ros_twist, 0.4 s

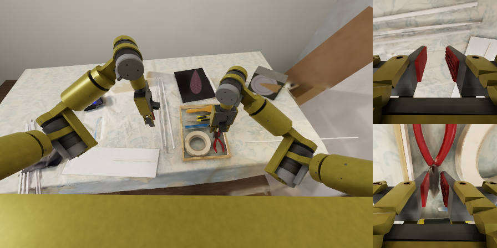R 429 -140 38, 0 1 -100, -8 100 1, 17. L 454 165 112, 1 0 -100, -100 -9 -1, 29. Base. Head 0 55. Camera 63 0 684, 55 1 -84, 1 -100 -1

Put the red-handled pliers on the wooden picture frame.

right_twist: {linear: {x: -0.004, y: -0.005, z: -0.027}, angular: {x: -0.01, y: 0.01, z: 0.00}}
right_gripper: {position: 0.000}
left_twist: {linear: {x: 0.000, y: 0.000, z: 0.000}, angular: {x: 0.00, y: 0.00, z: 0.00}}
left_gripper: {position: 0.031}
cmd_vel: {linear: {x: 0.000, y: 0.000}, angular: {z: 0.000}}
head: {pan: 0.00, tilt: 0.00}
